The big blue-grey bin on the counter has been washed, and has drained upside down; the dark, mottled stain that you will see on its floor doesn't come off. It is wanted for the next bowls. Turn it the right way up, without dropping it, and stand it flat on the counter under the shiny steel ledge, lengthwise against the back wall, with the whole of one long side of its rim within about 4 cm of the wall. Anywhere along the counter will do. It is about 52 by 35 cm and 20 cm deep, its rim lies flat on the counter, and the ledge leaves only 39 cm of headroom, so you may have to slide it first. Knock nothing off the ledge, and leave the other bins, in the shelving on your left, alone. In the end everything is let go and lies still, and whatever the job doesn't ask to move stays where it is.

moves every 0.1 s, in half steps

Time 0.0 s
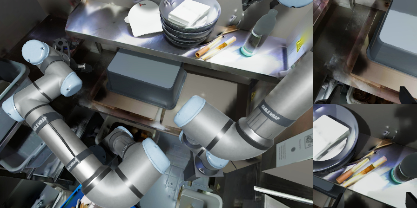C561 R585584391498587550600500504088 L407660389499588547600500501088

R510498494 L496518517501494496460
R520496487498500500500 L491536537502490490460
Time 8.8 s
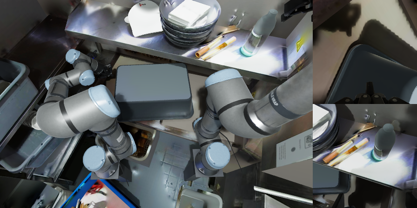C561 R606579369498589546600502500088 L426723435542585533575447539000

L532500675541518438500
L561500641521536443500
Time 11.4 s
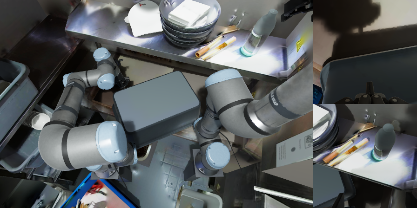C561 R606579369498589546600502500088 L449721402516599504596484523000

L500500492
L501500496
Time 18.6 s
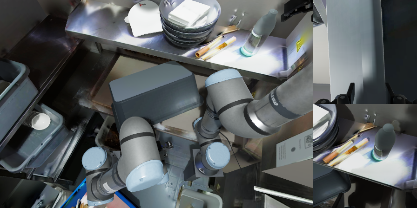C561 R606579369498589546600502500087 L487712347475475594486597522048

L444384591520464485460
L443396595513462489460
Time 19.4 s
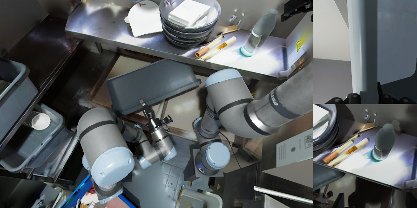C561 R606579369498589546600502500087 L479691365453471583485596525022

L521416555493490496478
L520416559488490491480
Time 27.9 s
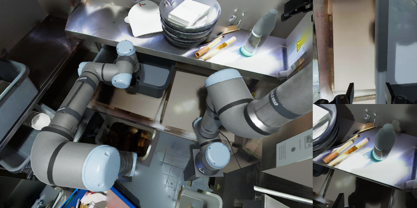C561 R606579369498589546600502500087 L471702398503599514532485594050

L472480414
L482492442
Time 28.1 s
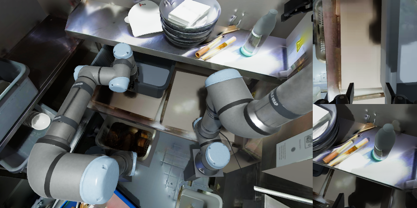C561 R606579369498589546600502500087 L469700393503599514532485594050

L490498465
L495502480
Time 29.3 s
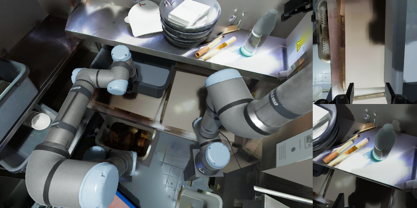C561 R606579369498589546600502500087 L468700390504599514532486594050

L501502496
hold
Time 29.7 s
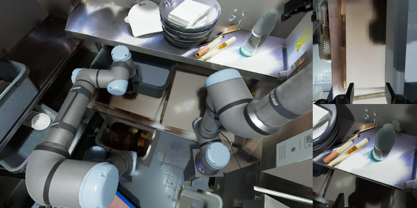C561 R606579369498589546600502500087 L468700390504599514532486594050

hold
hold
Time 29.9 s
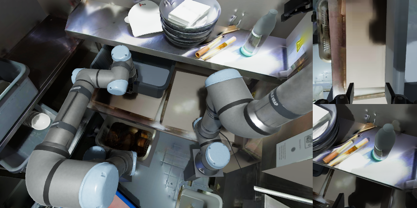C561 R606579369498589546600502500087 L468700389504599513532486594050

hold
hold
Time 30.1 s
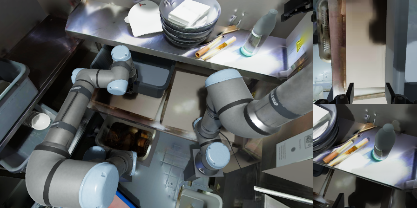C561 R606579369498589546600502500087 L468700389504599513532486594050

hold
hold
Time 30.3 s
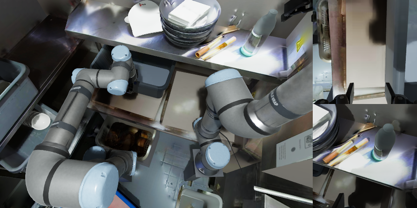C561 R606579369498589546600502500087 L468700389504599513532486594050

hold
hold
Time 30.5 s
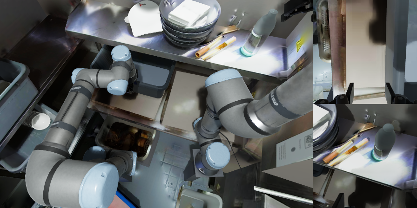C561 R606579369498589546600502500087 L468700389504599514532486594050

done
